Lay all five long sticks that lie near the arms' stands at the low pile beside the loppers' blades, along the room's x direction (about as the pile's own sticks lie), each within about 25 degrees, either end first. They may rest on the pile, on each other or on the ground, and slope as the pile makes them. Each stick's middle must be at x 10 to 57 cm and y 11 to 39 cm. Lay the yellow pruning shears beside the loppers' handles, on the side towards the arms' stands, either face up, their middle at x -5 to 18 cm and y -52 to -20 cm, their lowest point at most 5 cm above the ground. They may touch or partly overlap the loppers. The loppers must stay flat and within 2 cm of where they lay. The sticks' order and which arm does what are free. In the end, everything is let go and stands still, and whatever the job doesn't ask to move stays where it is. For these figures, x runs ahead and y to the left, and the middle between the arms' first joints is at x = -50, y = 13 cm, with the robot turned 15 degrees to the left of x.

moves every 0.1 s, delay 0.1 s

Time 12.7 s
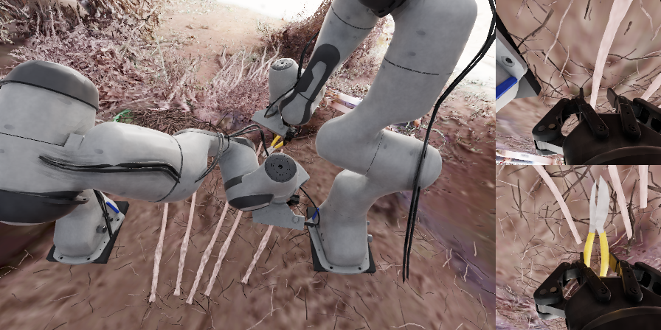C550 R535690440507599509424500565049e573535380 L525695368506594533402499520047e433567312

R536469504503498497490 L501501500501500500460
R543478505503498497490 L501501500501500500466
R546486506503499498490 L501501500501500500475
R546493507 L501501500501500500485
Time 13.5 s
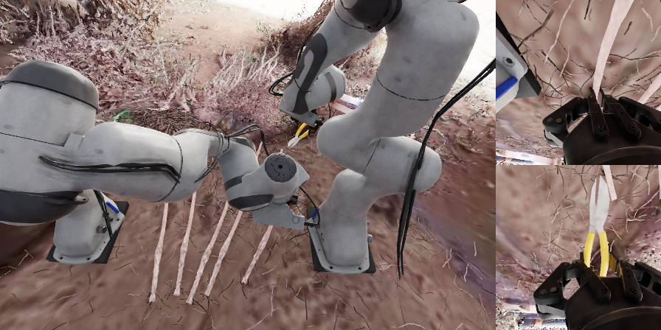C550 R560679443511599511424501565049e563529360 L525695368506594534402500520011e432566312

R540500509 L495472503
R540500509 L491458503
R528501507 L489462500
R528502508 L483460498497499501490
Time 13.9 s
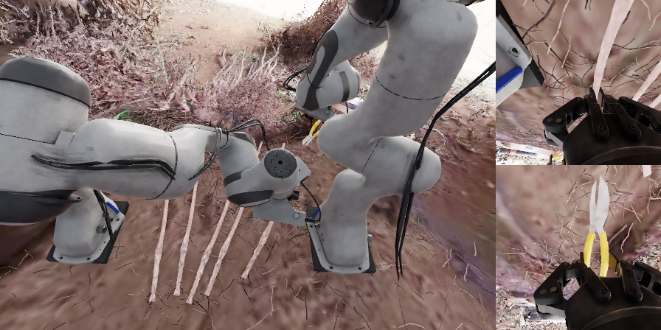C550 R574678445511599511424501565049e566529361 L526689370508593536402500521011e430564311

R529502509 L478459499497498502490
R533503510 L476457500497498502490
R528503511 L478463499497498502490
R517504511 L478468497496498502490
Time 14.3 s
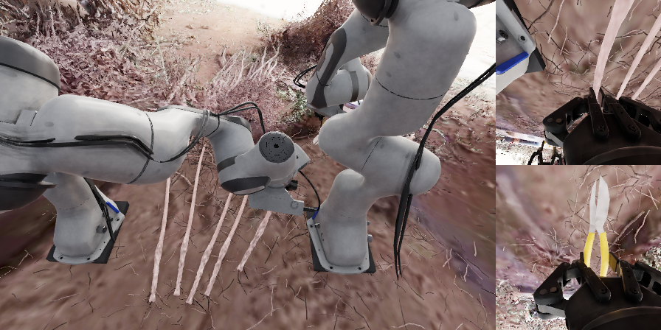C550 R583677445511599511425501566049e568529361 L523677371509593537402500522011e424558311

R506505511 L479473498496498502490
R500505510 L481476498497498502490
R498505509 L483479498497498502490
R499504509 L485482497497498502490
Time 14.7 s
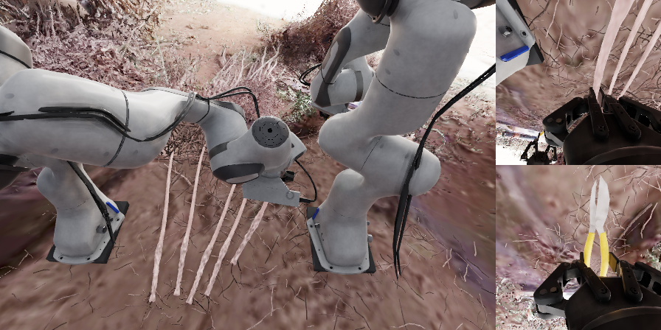C550 R587677446511599511425501566049e569529362 L520669372508593536402500522011e418552312

R499504509 L487485497497498501490
R499504508 L488487497497498501490
R499504506 L488489497497498501490
R498503503 L489489497497498502490
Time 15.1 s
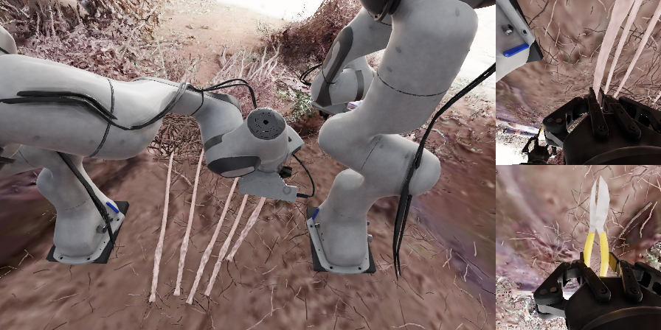C550 R587678447510599511424500565049e571529364 L518665372509593536402500522011e415549313

R498501501 L489489497497498502490
L491491497497498502490
R499498499 L492493496497498501490
R499498499 L493496496497498501490
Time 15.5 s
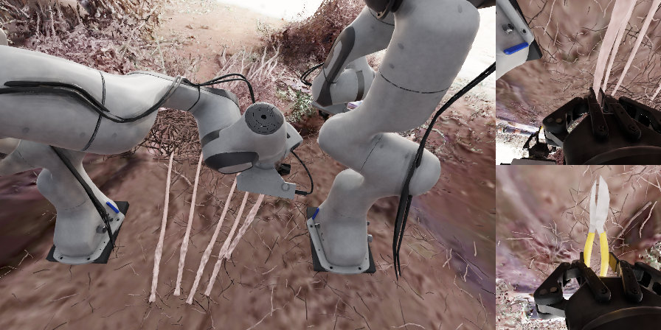C550 R586679448509599511423500564049e573530365 L517662373508593536402500522011e413548314

R499498499 L493497496498498501490e495497501
R500498499 L494498497498498501490e496497501
R501498499 L494498497498498501490
R501498499 L496498497498498501490
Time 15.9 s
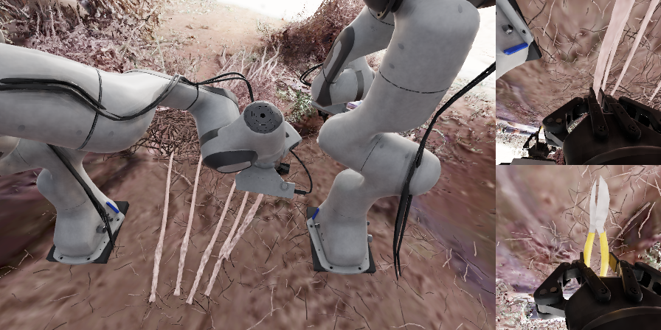C550 R586679448509599511423500564049e573530365 L516662372508593536402500522011e412547314

R502498498 L497499497
R501498498 L499499498
R501499498
R500500497
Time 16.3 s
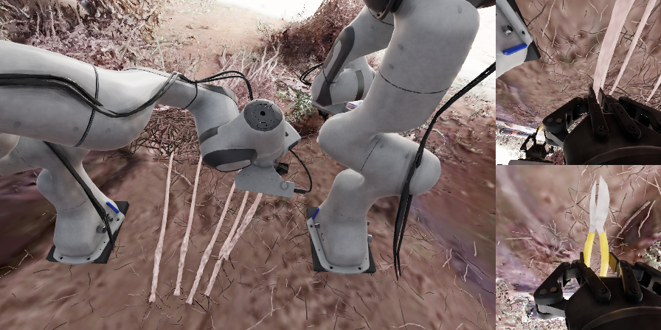C550 R586678449509599511424500565049e572530365 L515661372507594534402499520011e411547314

R500500497
R500501497
R500501498
hold
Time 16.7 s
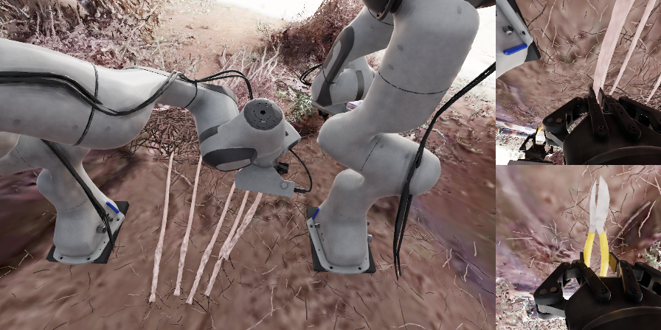C550 R586678448509599511424500565049e572530365 L515661372507594534402499520011e411547314

hold
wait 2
R513499502 L496486503
R526499504 L492472506
R532498505 L489465507
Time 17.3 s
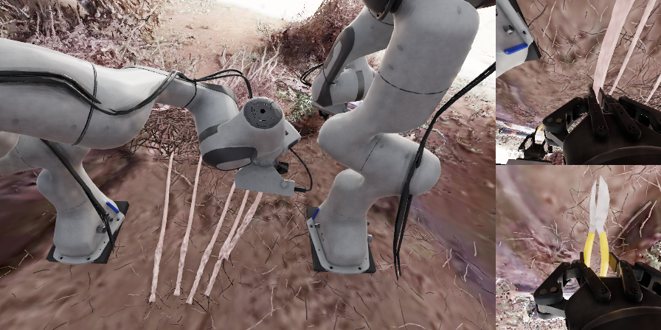C550 R587678448509599511424500565049e572530364 L515660372507594534402500519011e410546314

R539499508 L486463513
R542500510 L483464518
R543501511 L481466523
R543508512499497501490 L482471531
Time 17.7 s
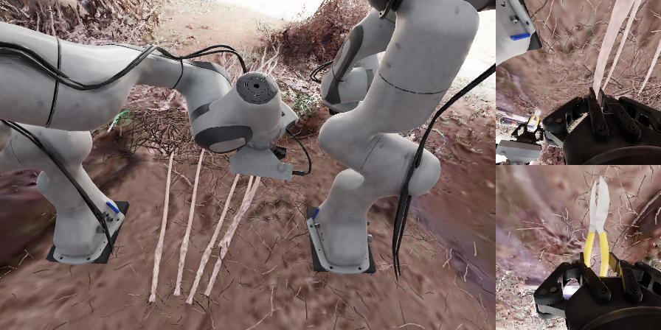C550 R596677448511599512425500566049e574530364 L512649375507594535402501518011e404543315

R542515512499497502490 L483476536
R540520512498497502490 L484481539
R533527512499498503490 L486487542
R527532512499498503490 L488491544500503501490
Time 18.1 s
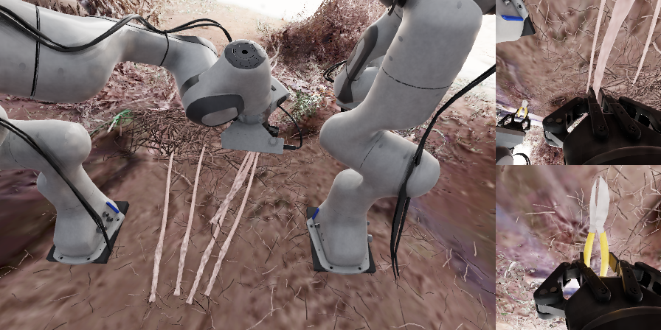C550 R609678450512599511425502566049e580531367 L508640385507594534402501518011e400539318

R521536512500499503490 L490494544501503501490
R514536512501499503490 L493497547501503501490e508494520
R508534512501500503490 L495499550501503500490
R503531512 L497500552502503500490
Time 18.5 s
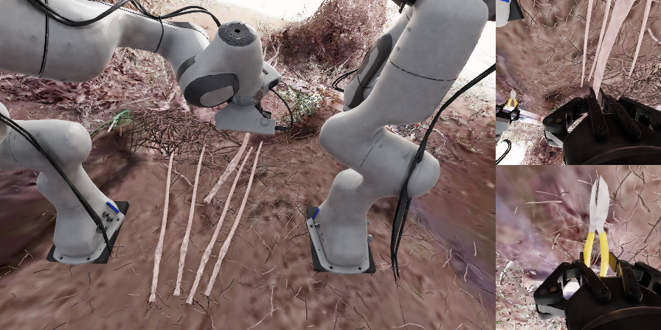C550 R616685450512599511424502564049e589534373 L503638397506594532402500517011e400537323

R501526511 L498501552502503500490
R500521511 L500502552502503499490
R500518510 L502503549501504499490
R501514509 L504502549501504499490
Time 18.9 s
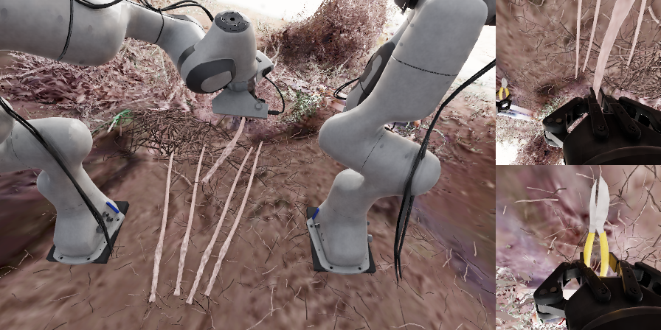C550 R617692451510599511424501565049e594538379 L499638414505594533401499517011e404536330

R501510508 L505501549501504499490
R501508507 L505499549501504499490
R501506507501500501523 L505499549501504499490
R501506507501500501523 L505499550500504499490
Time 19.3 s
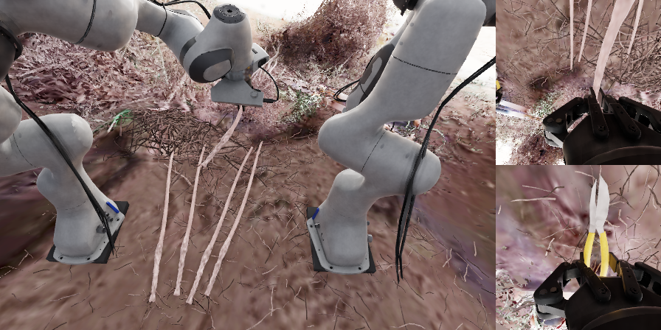C550 R617693451510599511424501565049e595539381 L497640428504595532401499517011e407535339

R501506507501499501523 L505498549500505499490
R501507505500499501516 L504498550501505499490
R500507502500500501507 L503497550501504499490
R499506501 L503498549501504499490
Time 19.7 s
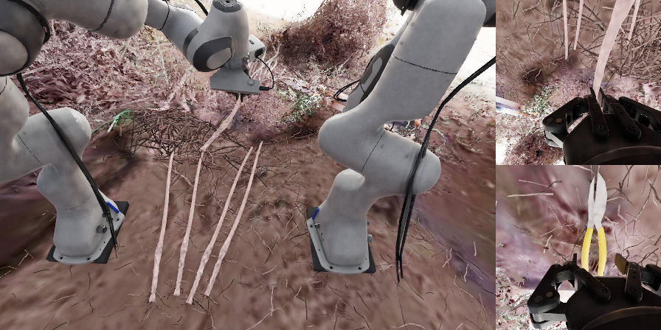C550 R617694453510599512424500564072e595539382 L495641442504595531402499518011e411535348

R499495500 L504499549501504499490
R498484500 L504500550501504499490
R497475499 L503501551501503500490
R494467497499497500500 L502503553502503501490
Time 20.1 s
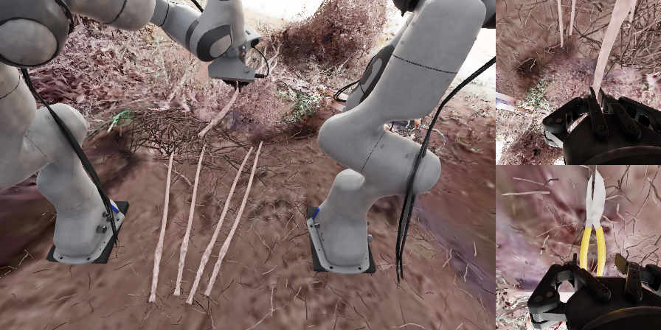C550 R617695454509599512424499565072e596540383 L494640454506596529402500519011e414536354

R493463492498494499500 L501504553502502502490
R490462487497492499500 L500506552501502502490
R489466483497489498500 L500507552501502503490
R488471481497487498500 L500507553500503503490
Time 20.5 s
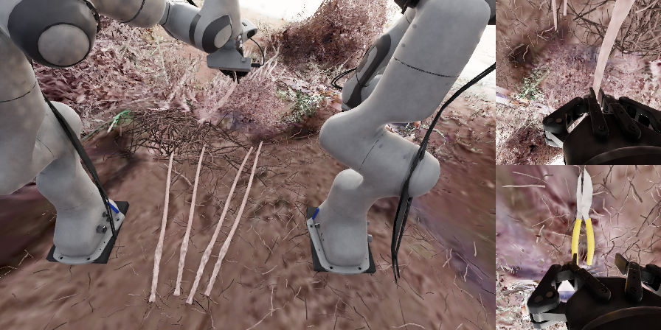C550 R614686458507599514421497561072e592537378 L492640470508595529402502520011e420540361

R489476480497486498500 L500507553500503503490
R489479480497486499500 L501507554500503503490e531529527
R489481481497485499500 L501507554500502503490e530530529
R489482482496485498500 L501508553500502503490
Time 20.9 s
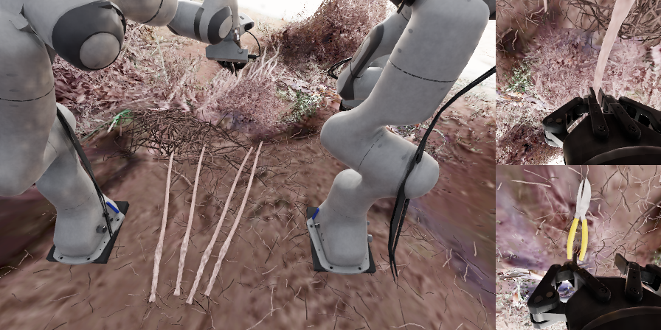C550 R610680458506599516413497550072e587533373 L489641484508596528402502521011e426545368

R487482482496485498500 L501509554500502503490
R484481482497485498500 L501510555500503502490
R483480482497485499500 L500510555500503502490
R487485482497489499500 L500512555499503502490
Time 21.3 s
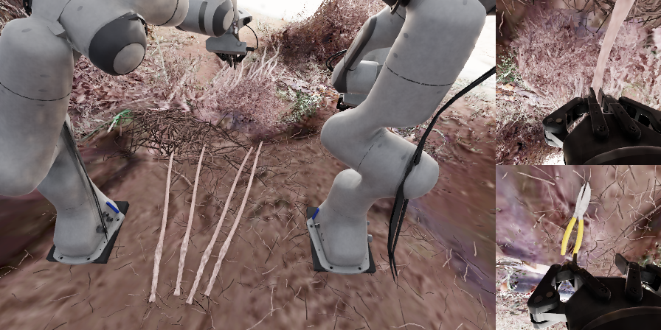C550 R606676458504599516407498536072e582532369 L488642498507596527402501521011e431552377

R492489483497494498500 L500514555499502502490
R495494483497497499500 L501515554
R496497483497498499500 L501520554
R497498484497498500500 L501524553499503501490
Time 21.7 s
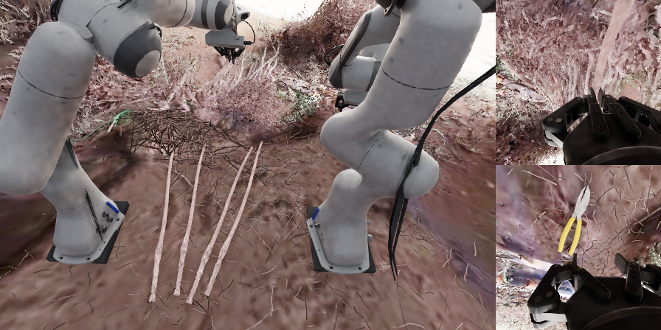C550 R605673457504599516405499531072e578530367 L486644512506596526402501521011e433560387

R497497485497498500500 L500527552499503501490
R498497488 L500532550e502554547
R499496492 L500536547e500556545
R500498495 L501537542
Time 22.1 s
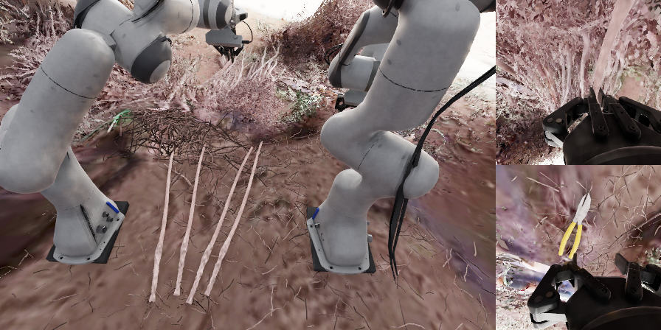C550 R604673454503599514404499529072e576530366 L484649523506597525402501522011e434569397

R501499498 L502530533
L503528526
R501501501 L503525520
R501502501 L502523517
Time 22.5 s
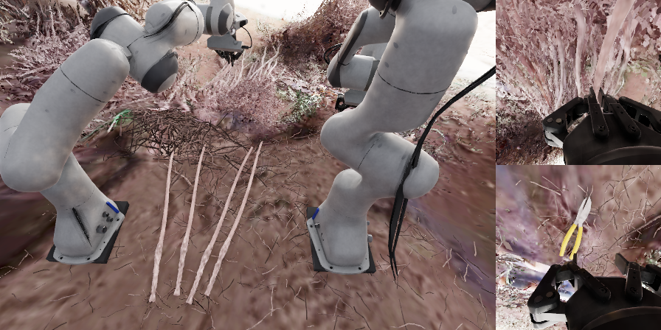C550 R604672453504599514404500529072e574530364 L483658533505597525403500522011e434581406

R501502501 L501522515
R501502501 L500519514
R500502502 L500517513
R499502502 L499515512
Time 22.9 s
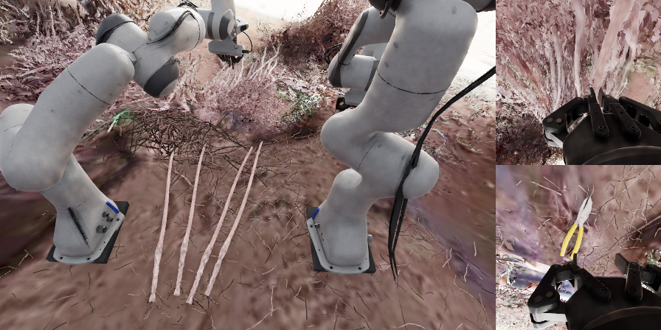C550 R604672453504599514404500529072e574530364 L484663535505597525403499523011e433586409

R499502502 L499514511
R499501502 L499514510
R500501502 L499514510
R500500502 L499511508
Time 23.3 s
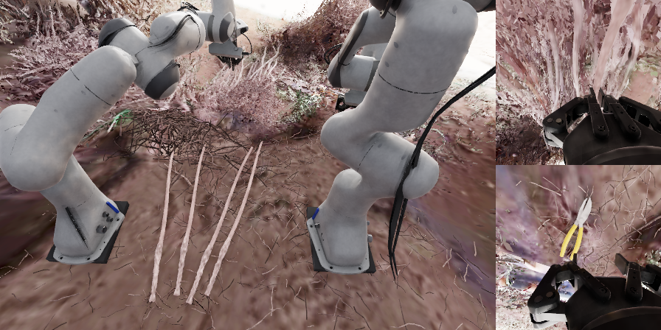C550 R604672453504599514404500529072e575530364 L484666537505597526403499524011e433589411

R500500503 L499509507
R501500503 L499507506
R501499503 L499506505
R501500502 L499505505
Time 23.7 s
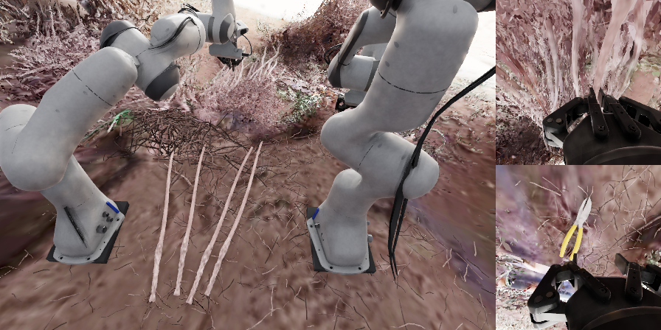C550 R604672453504599514404500529072e575530364 L484667538505597526403499524011e432591412

L499506505
L498505505
L499504504
L500502502
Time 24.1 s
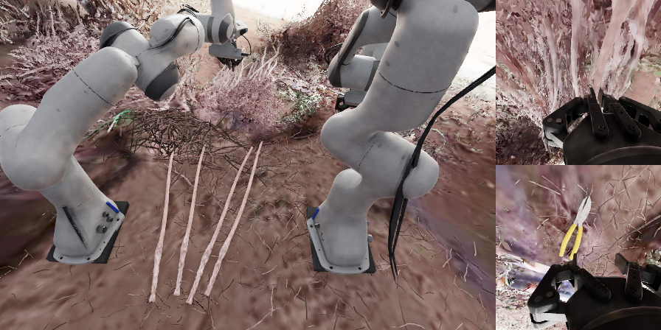C550 R604672453504599514404500529072e575530365 L483668539506597525403500524011e431592413

hold
L502499499
L501499498
hold
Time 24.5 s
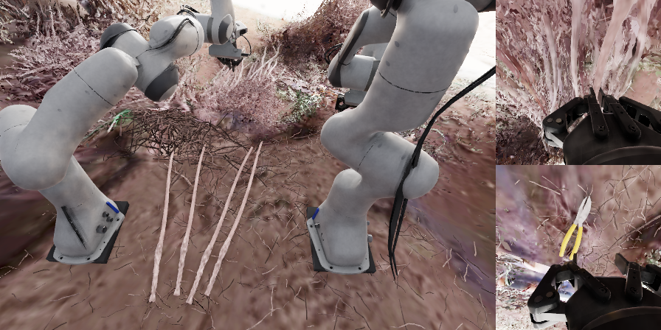C550 R604672453504599514404500529072e575530365 L484668539506597525403500524011e431593414

hold
hold
L498500499
L498500499
hold
hold
L498500499
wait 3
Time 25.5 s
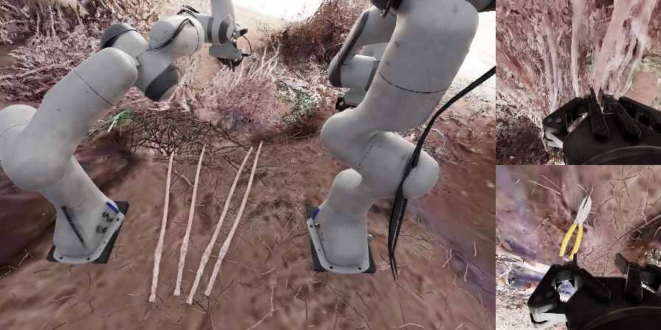C550 R604672453504599514404500529072e575530365 L484669539506597525403500524011e431593414

L499498500
L499498500
L499498500
L499501500
L499504501
L499505501
L500507501
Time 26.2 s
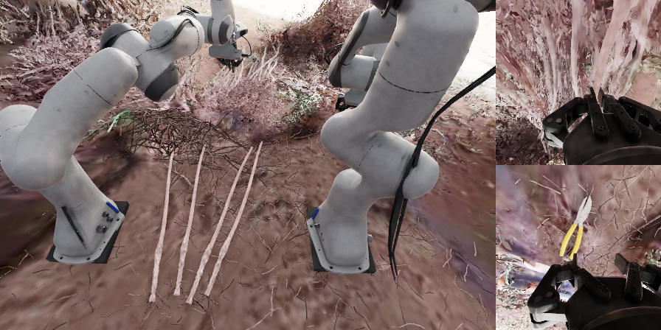C550 R604672453504599514404500529072e575530365 L483669539506597524403500523011e431593414

L501509502
L501509502
L502511503
L503512504
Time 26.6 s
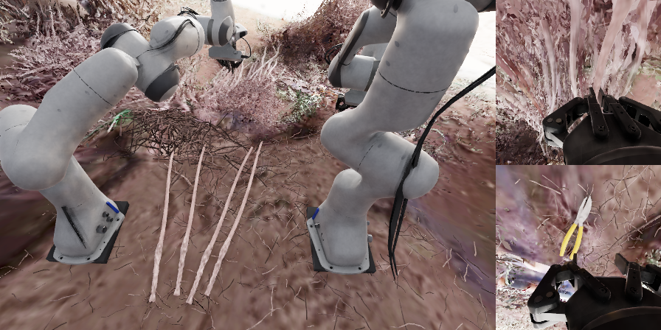C550 R604672453504599514404500529072e575530365 L483671538505597524403500523011e431593414

L503512504
L503514504
L503517504
L504518504
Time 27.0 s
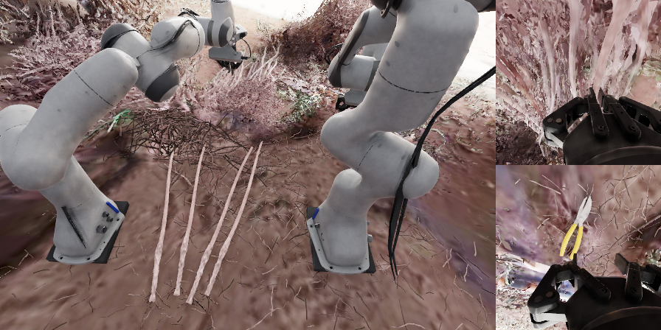C550 R604672453504599514404500529072e575530365 L483671538505597524403499523011e431593413

L504519504
L500500500500500500490
hold
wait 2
L500500500500500500518
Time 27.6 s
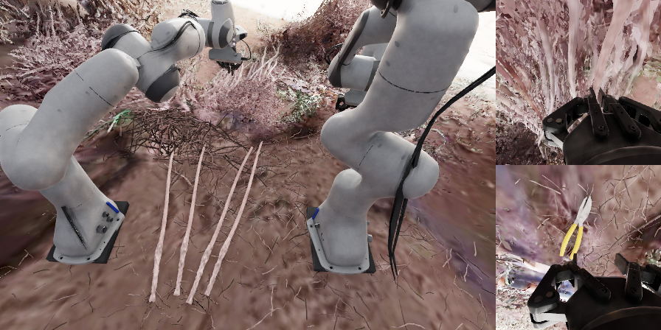C550 R604672453504599514404500529072e575530365 L482672538505597524403499523011e432593413

L500500500500500500518
L500500500500500500517
L500500500500500500508
hold
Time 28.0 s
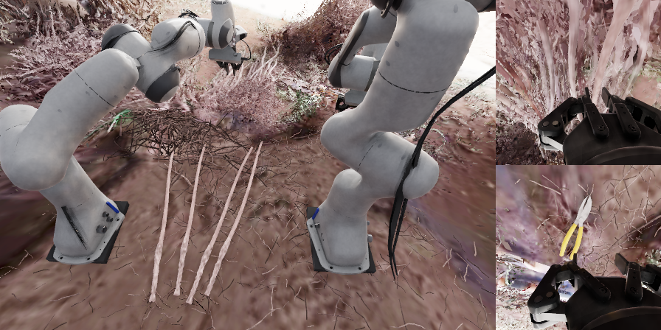C550 R604673453504599514404500529072e575530365 L482672538505597524403499523028e432593413

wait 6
L500482494
L500464487
L501450473
L502444459
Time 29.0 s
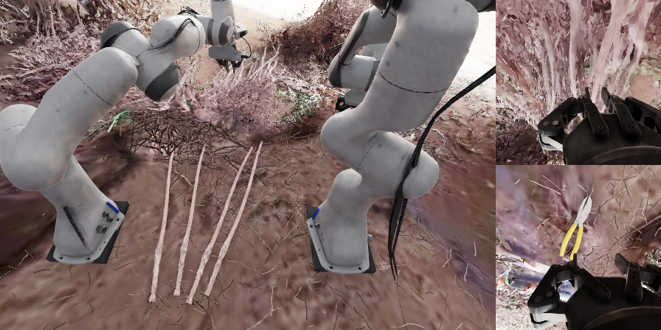C550 R604673453504599514404500529072e575530365 L482670538505597525403499523028e432591412

L502448444
L501455435
L500468435
L499478439
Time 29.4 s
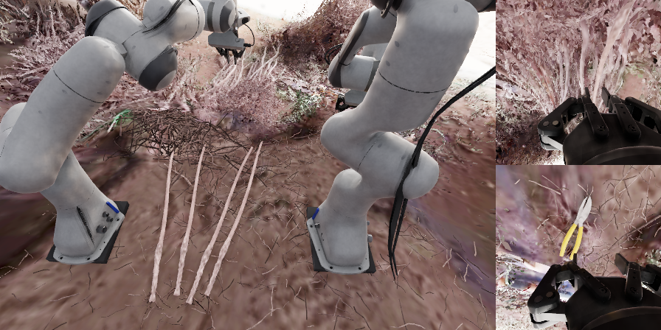C550 R604673453504599514404500529072e575530365 L485652527504597526403498523028e436575400

L498484447e500461452
L498488451e498466454
L499489453
L501489454
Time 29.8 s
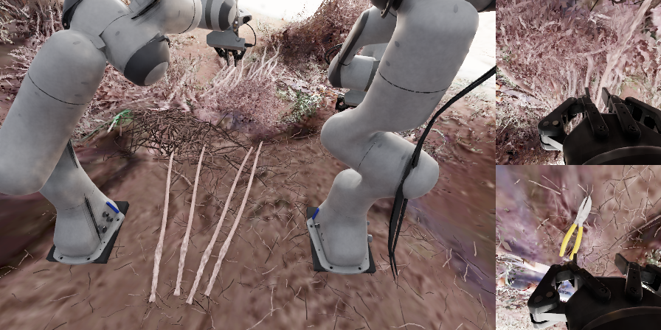C550 R604673453504599514404500529072e575530365 L486645508503597523403498524028e437562384

L502490454502500498507
L502490454503500498507
L503490455503500497505
L503491454502500497500
